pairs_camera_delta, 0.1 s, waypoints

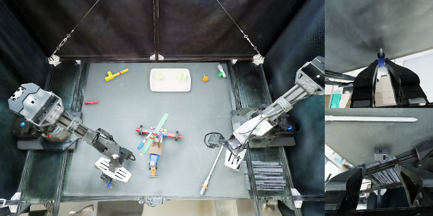R 313 226 872, 18 57 80, 48 -76 43, 55. L -229 335 882, -23 76 61, 89 42 -19, 12. Camera 974, 2 -41 -91

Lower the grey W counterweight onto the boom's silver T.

R: position x=+6 y=+4 z=+11 rotation rx=+0.5 ry=+0.9 rz=-0.3 grip=+1 | L: position x=+2 y=+1 z=+7 rotation rx=+0.3 ry=-0.5 rz=-0.5 grip=-12
